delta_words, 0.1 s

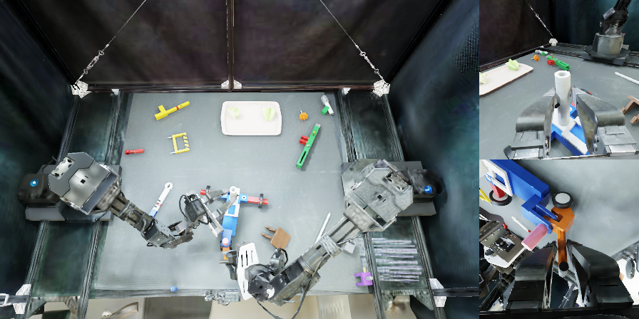R -24 897 104, -52 72 47, 6 58 -81, 11. L -12 869 280, 80 1 60, 60 -1 -80, 19. Camera 974, 1 91 42, 100 -2 0

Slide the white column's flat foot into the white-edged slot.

R left 1 away 2 tipaway 0 close 11 L left 2 near 15 cw 1 close 19
